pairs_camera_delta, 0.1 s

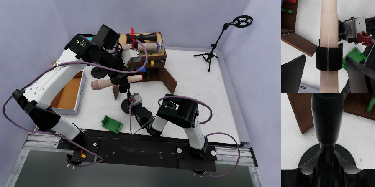R -65 48 907, -48 -68 55, 87 -41 27, 17. L -82 -78 700, 55 23 80, 30 84 -45, 63. Camera 849, 2 -53 -85

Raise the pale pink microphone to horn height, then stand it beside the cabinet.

R: position x=+4 y=-1 z=+0 rotation rx=+0.1 ry=-0.4 rz=+1.6 grip=-17 | L: position x=-21 y=+3 z=-15 rotation rx=-4.6 ry=-2.4 rz=+1.9 grip=+1
